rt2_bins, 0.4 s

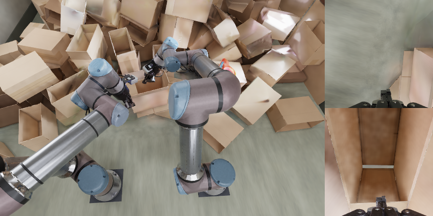R 578 67 273, -15 56 -82, -97 -26 0, 0. L 353 120 365, 7 -25 -97, 97 26 0, 0. Camera -133 -23 1119, 52 -1 -86, -5 -100 -1

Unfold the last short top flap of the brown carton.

0 128 139 113 128 128 128 254 115 130 127 135 129 128 255
